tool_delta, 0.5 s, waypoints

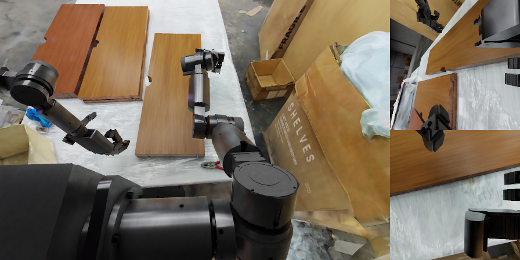R 73 638 647, -26 92 -30, -67 -40 -63, 124, tips -61 -28 152, -103 -169 146, -77 -188 143, -6 -90 62. L -336 590 304, -3 28 96, 60 78 -21, 124, tips -61 50 146, -93 189 127, -72 216 121, -11 105 32. Camera 758, 2 90 44, 100 -2 0

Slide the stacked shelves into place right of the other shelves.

done
